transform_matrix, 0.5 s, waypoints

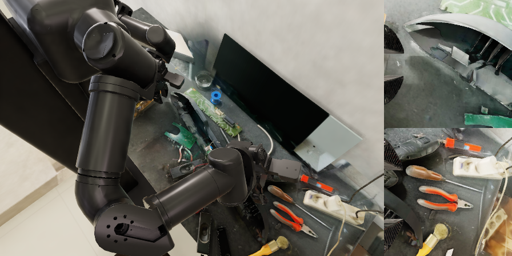R 185 -599 182, 22 -45 -87, -90 -43 0, 68. L 195 1 45, 3 -3 -100, -93 -36 -2, 31. Camera -115 -567 957, 30 35 -89, 75 -66 0
right matrix: 0.376 -0.901 0.218 0.185 -0.783 -0.434 -0.445 -0.599 0.496 -0.003 -0.868 0.182; gripper: 0.068
left matrix: 0.364 -0.931 0.033 0.195 -0.931 -0.365 -0.032 0.001 0.041 -0.019 -0.999 0.045; gripper: 0.031

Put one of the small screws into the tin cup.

right matrix: 0.376 -0.901 0.218 0.185 -0.783 -0.435 -0.445 -0.599 0.496 -0.003 -0.869 0.182; gripper: 0.069
left matrix: 0.363 -0.931 0.035 0.196 -0.931 -0.364 -0.027 0.004 0.038 -0.022 -0.999 0.041; gripper: 0.015
